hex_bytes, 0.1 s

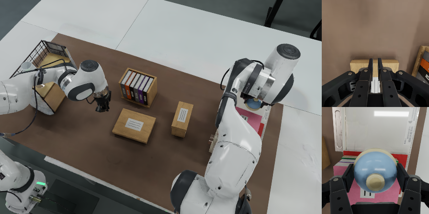R 392 853 511, 5 100 9, 93 -1 -36, 66. L -284 1060 605, 0 100 0, 32 0 95, 12. Camera 1189, 0 87 50, 100 0 0

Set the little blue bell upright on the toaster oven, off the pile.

84A83083B800800800B52800800800800800800DDD
